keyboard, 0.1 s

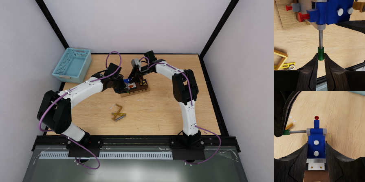R -45 719 508, -93 25 -25, -26 0 97, 34. L -65 724 427, 39 83 41, 83 -51 24, 11. Camera 849, 0 86 50, 100 0 0

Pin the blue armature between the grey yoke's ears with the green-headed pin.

R> x14 L> a1 f1 x11
